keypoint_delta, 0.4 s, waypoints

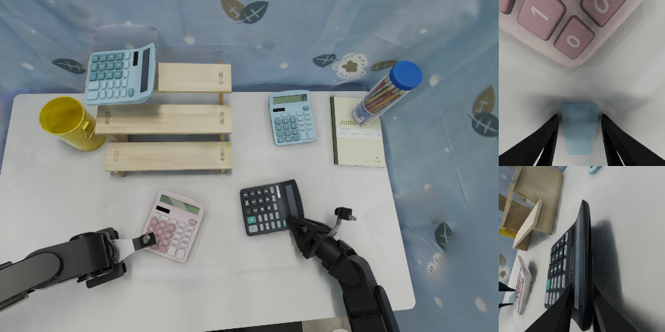R 162 637 43, -62 43 65, 65 75 12, 18. L -267 650 -41, -17 98 -6, 35 0 -94, 45. Camera 663, 8 96 27, 100 -8 0

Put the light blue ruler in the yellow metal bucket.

R500500500512513502488486498 L504501501497501507503501493
